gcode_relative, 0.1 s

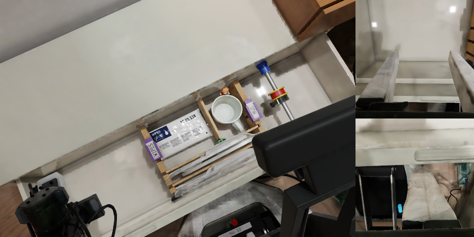R 144 -191 4, 1 0 -100, 4 -100 0, 0. L 275 349 102, 34 2 -94, 5 -100 0, 59. Camera 251 119 762, 17 -7 -98, -40 -92 0

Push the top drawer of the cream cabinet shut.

T1 G91 G1 X0.2 Y0.3 Z-1.6
T2 G91 G1 X0.0 Y0.0 Z0.0 A0.0 B0.0 C0.0 S60.3
